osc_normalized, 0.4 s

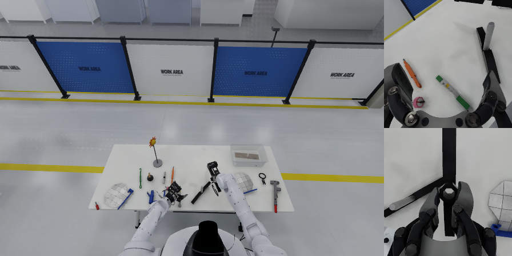R 574 -108 132, 57 22 -79, 37 -93 1, 30. L 481 129 128, 78 -56 -28, -62 -74 -24, 119. Camera -101 44 1323, 70 2 -71, 3 -100 0

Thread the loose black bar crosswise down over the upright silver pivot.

[-0.301, 0.384, 0.146, -0.087, 0.086, 0.543, 1.00, 0.000, 0.000, 0.000, 0.000, 0.000, 0.000, -1.00]
